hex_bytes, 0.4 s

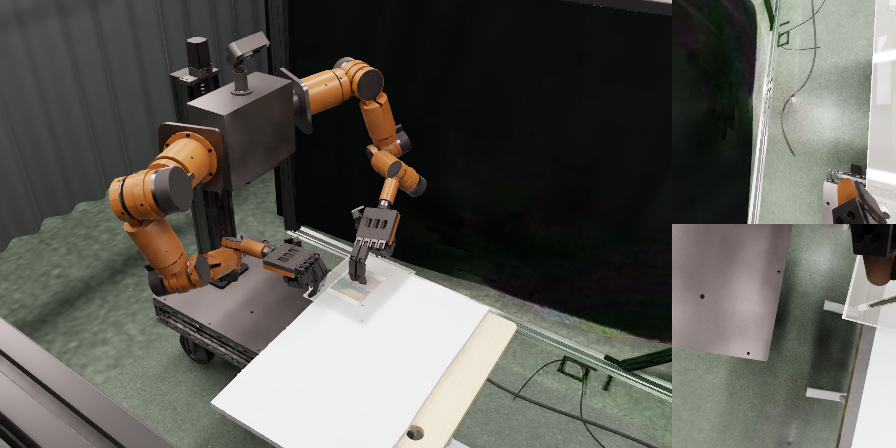R -75 1307 1547, 23 97 4, -43 6 90, 34, tips -94 -78 145, -93 -111 148, -69 -127 146, -37 -90 42, -19 -109 34. L 130 1319 1742, 16 91 39, 25 35 -90, 151, tips -95 46 167, -185 204 102, -161 228 98, -37 91 43, -18 109 35. Camera 1351, 0 56 83, 100 0 0

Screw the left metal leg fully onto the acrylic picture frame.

7E8813804701783498C8380080080080080080080980D7FD800800800800800800800800800800800800000800800800800800800800800800800800800800800800
